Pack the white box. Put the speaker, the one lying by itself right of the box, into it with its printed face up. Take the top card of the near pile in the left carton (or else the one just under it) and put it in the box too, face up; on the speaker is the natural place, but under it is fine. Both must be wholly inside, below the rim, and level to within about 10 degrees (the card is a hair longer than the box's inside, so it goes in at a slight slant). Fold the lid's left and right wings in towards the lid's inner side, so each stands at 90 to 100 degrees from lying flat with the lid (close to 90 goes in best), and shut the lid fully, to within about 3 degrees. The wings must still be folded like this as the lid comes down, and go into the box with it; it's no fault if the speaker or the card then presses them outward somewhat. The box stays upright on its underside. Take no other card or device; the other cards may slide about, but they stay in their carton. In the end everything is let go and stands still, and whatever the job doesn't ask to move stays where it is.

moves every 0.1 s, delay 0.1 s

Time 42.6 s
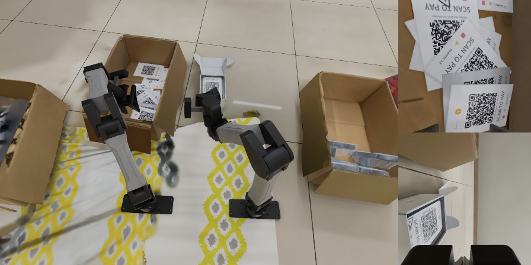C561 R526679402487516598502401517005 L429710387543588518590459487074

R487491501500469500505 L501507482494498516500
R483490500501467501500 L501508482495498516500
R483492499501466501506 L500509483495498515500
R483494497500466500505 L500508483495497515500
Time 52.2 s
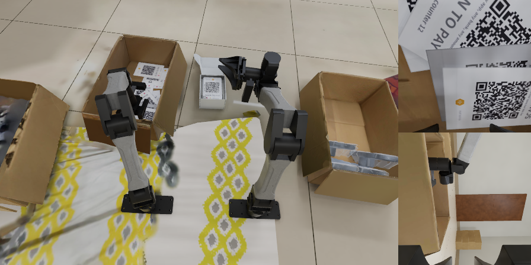C561 R525651409401500517500400502032 L431718378507600494598492483074

L517501496
L520501495
L520501495
L520500496500501497500
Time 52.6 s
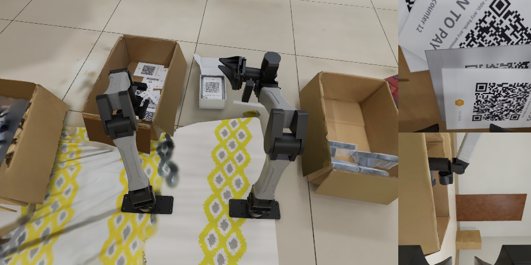C561 R525651409401500517500400502032 L431719378505600495598494482074

L520500496500501496500
L520500496500501496500
L520500496500501496500
L520500496500501496500
L520500496500501496500
L520500496500501496500
L520500496500501496500
L520500496500501496500
L520500496500501496500
L520500496500501496500
L520500496500501496500
L520500496500501496500
L520498496500501493500
L520496496499501491500
L520496496500501491500
L519497498501501491500
L518497499501500492500
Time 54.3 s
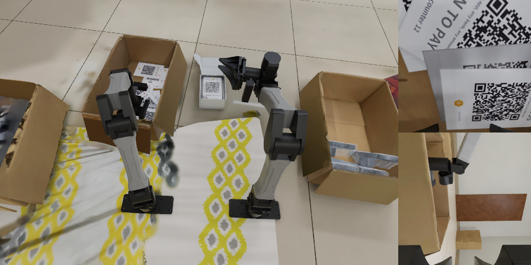C561 R525651409401500517500400502032 L431719378505600494598494482074

L519497499501500492500
L519497499501500492500
L518497499501500492500
L518497499501500492500
L518497499501500492500
L518497499501500493500
L518498499500500493500
L518497499500500493500
L518497499501500493500
L516498499501500493500
L515498499501500494500
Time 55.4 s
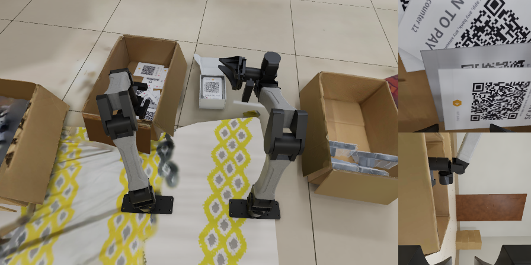C561 R525651409401500517500400502032 L432718378507600494598492482074

L513498499501500495500
L512499499500500495500
L512499499500500496500
L510499499500500497500
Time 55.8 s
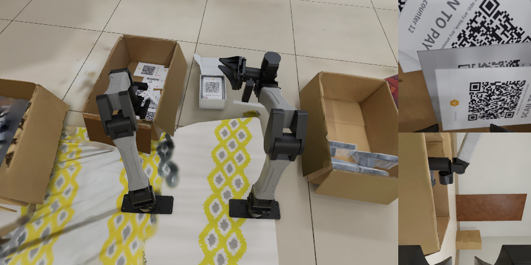C561 R525651409401500517500400502032 L433718378510599495598489482075

L508499499
L508499499
L508500499
L508499499
L509499499
L508499499
L508499499
L508499499
L508499500
L508499499
L510499499
L512499499
L514499499
L516499498
L514499498
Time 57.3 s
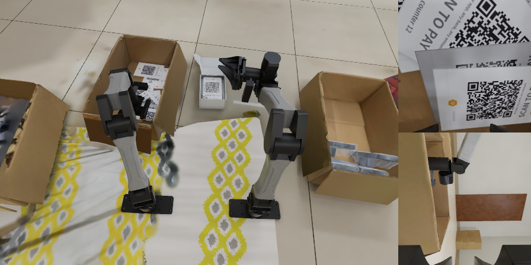C561 R525651409401500517500400502032 L434718377511599495598488482075

L511499499
L508499499
L508499499
L508500499
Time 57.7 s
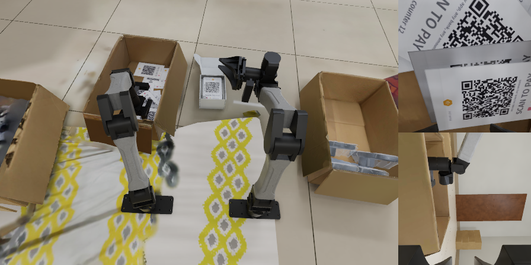C561 R525651409401500517500400502032 L435718377512599494598487482075

L507500499
L507500499
L505500500
L504500500
L503500500
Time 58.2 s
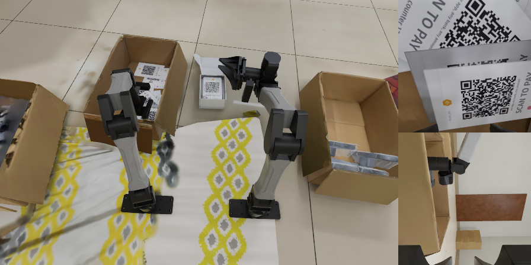C561 R525651409401500517500400502032 L436718377512599494598487483075

L503500500
L503500500
L503500500
L502500500
hold
